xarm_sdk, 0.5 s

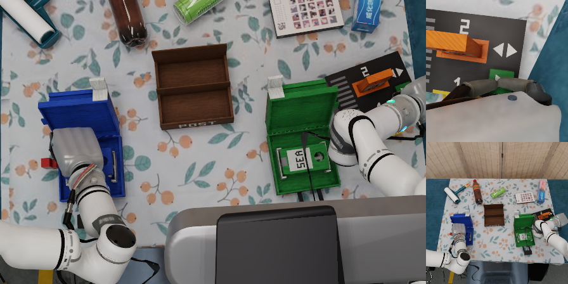R 483 -430 46, 33 20 -92, 40 -92 -6, 0, tips -9 89 123, -7 116 129, -14 92 79, -32 91 75, -51 96 71. L 380 239 61, -17 17 -97, 97 21 -13, 55, tips -4 61 136, -3 135 144, 8 87 85, 26 89 81, 44 95 78. Camera 203 -7 1102, 19 -1 -98, -8 -100 0
right.set_servo_cartesian([482.9, -430.4, 45.9, -176.3, -22.4, 22.1])
right.set_gripper_position(0)
right.move_thumb(-8.9, 89.5, 123.0)
right.move_index(-6.6, 115.9, 128.7)
right.move_middle(-14.4, 91.5, 79.4)
right.move_ring(-32.2, 91.1, 74.6)
right.move_little(-51.3, 96.2, 71.4)
left.set_servo_cartesian([380.0, 239.2, 60.6, -172.1, -11.8, 100.8])
left.set_gripper_position(483)
left.move_thumb(-3.6, 60.5, 136.3)
left.move_index(-2.5, 135.4, 144.4)
left.move_middle(8.0, 86.9, 85.5)
left.move_ring(25.6, 88.6, 80.8)
left.move_little(44.2, 95.0, 78.0)

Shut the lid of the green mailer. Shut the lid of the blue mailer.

right.set_servo_cartesian([487.0, -397.8, 98.2, -178.0, -18.7, 38.6])
right.set_gripper_position(195)
right.move_thumb(-9.0, 83.7, 125.5)
right.move_index(-7.2, 122.0, 131.9)
left.set_servo_cartesian([373.9, 242.3, 41.4, -171.8, -12.7, 99.5])
left.set_gripper_position(83)
left.move_thumb(-3.5, 60.3, 136.3)
left.move_index(-2.5, 135.2, 144.3)
left.move_ring(25.6, 88.6, 80.9)
